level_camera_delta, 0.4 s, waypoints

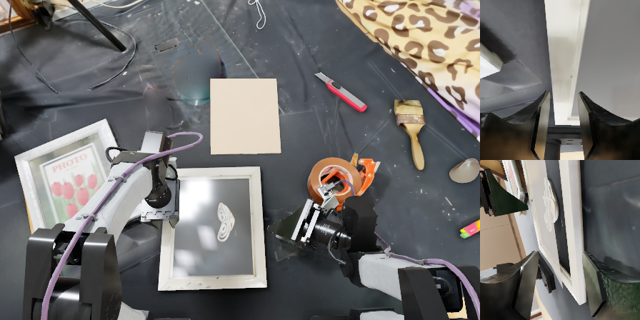R 91 776 159, -81 41 43, 41 91 -9, 51. L -181 787 180, 0 100 -4, 100 0 4, 32. Camera 827, 0 91 40, 100 0 0

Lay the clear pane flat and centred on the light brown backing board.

R500496504502500500499 L499495503503500501499
